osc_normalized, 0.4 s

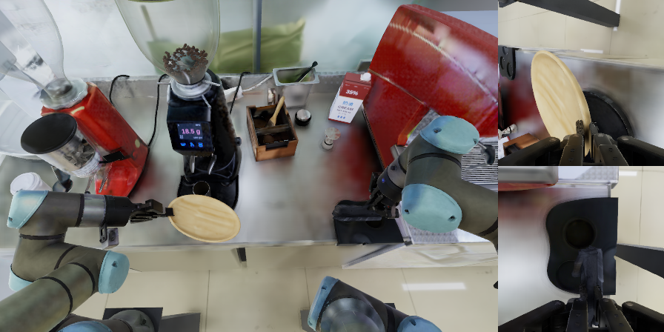R 319 -351 157, -4 0 -100, -100 0 4, 9. L 317 235 133, 21 -68 -71, -8 71 -70, 8. Camera 85 -5 784, 51 0 -86, -1 -100 -1

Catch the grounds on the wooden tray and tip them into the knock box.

[-0.074, 0.622, -0.016, 0.000, 0.000, 0.000, 1.00, -0.044, 0.669, -0.198, -0.052, 0.060, 0.081, 0.99]
